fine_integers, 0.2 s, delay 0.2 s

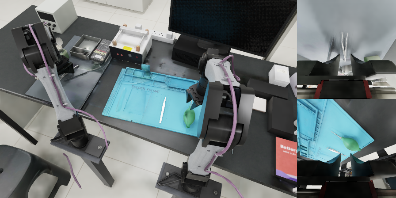R 285 -149 96, 11 2 -99, -73 -68 -10, 32. L 313 498 22, 0 -1 -100, 28 96 -1, 36. Camera -199 -146 783, 53 21 -82, 36 -93 0
28499,-14868,9648,-28186,12302,-1464,3175,31350,49762,2209,-4442,-31092,199,3646

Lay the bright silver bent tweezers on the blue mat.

27951,-25426,8874,-20098,23337,-918,3290,30644,48968,439,-4645,-30749,815,1646
